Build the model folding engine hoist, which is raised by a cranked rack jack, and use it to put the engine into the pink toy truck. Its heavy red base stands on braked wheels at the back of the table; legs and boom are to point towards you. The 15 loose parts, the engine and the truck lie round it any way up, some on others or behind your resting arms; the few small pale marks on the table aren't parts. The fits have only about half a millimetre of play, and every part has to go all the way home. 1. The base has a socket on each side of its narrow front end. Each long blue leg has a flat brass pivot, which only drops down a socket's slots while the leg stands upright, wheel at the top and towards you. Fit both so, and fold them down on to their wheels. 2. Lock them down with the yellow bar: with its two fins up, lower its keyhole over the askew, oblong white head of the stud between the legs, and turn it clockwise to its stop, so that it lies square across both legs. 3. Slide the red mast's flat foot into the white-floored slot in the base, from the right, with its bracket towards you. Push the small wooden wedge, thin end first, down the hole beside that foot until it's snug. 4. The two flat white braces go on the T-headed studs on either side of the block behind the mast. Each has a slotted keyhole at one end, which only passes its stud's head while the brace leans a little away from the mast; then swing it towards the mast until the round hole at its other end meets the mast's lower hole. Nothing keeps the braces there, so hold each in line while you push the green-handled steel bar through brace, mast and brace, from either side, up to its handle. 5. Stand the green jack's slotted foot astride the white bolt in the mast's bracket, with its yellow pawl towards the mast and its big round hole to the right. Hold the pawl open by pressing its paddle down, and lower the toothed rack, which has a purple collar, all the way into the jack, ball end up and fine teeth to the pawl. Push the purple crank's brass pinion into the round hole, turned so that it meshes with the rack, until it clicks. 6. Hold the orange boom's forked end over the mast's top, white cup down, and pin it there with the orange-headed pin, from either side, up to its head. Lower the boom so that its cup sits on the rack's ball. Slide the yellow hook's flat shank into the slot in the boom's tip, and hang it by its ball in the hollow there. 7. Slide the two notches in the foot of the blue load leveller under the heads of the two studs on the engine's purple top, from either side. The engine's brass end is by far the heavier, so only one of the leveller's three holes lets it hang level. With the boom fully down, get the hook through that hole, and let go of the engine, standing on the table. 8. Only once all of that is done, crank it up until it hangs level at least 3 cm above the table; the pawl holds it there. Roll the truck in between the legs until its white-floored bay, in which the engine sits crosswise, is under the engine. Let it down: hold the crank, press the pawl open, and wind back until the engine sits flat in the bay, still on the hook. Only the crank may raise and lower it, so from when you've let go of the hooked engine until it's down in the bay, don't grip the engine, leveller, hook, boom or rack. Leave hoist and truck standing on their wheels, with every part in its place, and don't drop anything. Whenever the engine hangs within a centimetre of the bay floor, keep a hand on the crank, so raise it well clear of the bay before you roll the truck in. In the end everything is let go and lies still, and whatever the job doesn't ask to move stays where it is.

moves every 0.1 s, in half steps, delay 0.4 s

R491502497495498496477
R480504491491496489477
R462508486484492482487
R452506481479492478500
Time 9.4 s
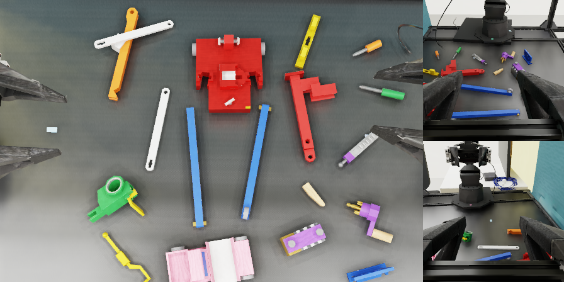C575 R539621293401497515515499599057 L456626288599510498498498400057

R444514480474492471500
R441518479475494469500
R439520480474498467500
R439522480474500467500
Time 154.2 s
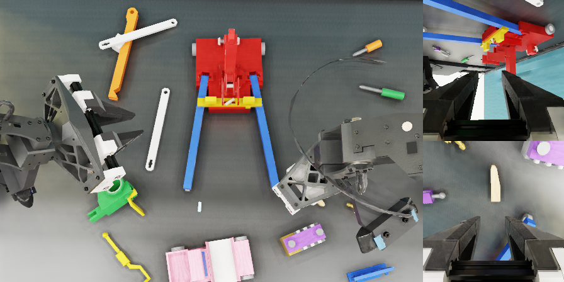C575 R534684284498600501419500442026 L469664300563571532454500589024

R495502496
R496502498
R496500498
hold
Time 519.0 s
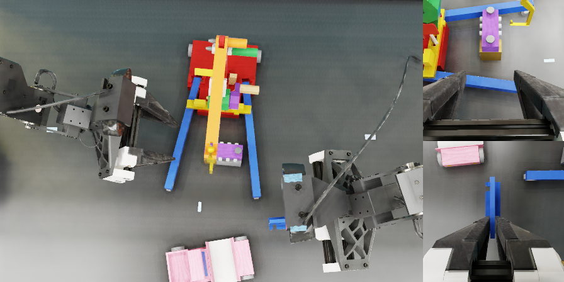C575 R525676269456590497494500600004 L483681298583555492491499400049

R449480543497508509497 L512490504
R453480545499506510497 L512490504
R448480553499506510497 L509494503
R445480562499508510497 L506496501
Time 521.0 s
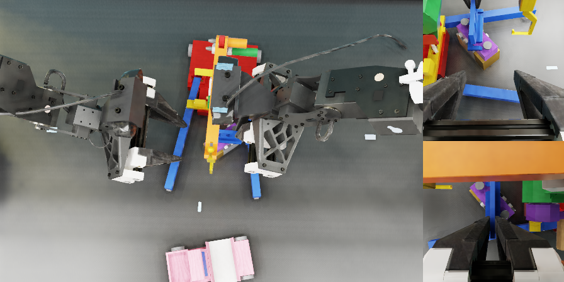C575 R505679301451587505509500600004 L485681298583556493491500400049

R488486496
R488488493
R490488495
R490488495
R495490496
R496492498
R496492501
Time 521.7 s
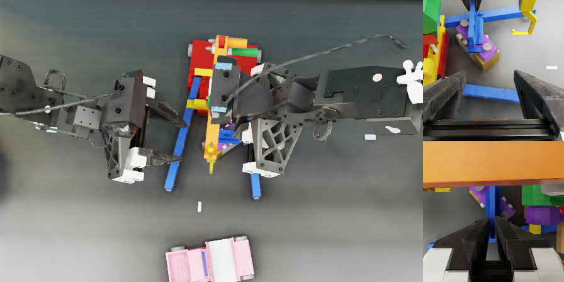C575 R504679301451587505510500600004 L485681298582556493491500400049

R497492499
R497492499
R500494500
R500494500
R498496501
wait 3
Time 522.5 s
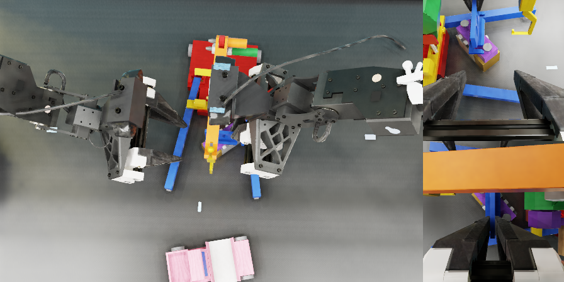C575 R503678301450586504509500600004 L485681298582556493491500400049

hold
R500498500 L502500499499498498470
R500492500 L502500499499496498470
R499490498 L504504499501488497481
R502490499 L505504497499482496500
R504490499 L508506495498474494500
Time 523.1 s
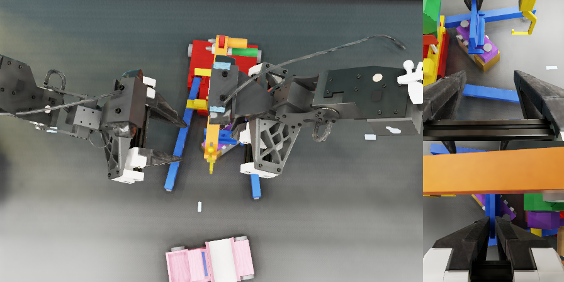C575 R503677301450586504509500600004 L485681298583556493491500400044

R506492498 L508506497498470494500
R515494497 L503510498498466494500
R522498497 L504508499498466494500
R529506498 L504508499498468494500
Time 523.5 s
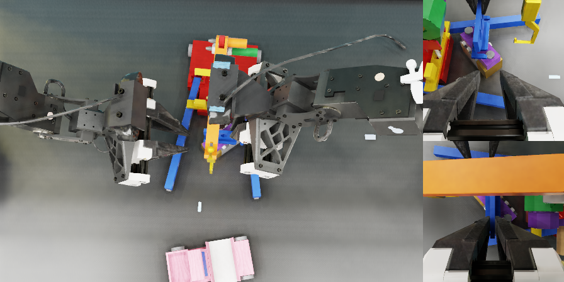C575 R503676300449586504509500600004 L487680298585553499498501400020

R532512498 L507506503498470494500
R529510500 L505504504498476494500
R525512502 L508502502500474493500
R524514501 L510502501502472492500
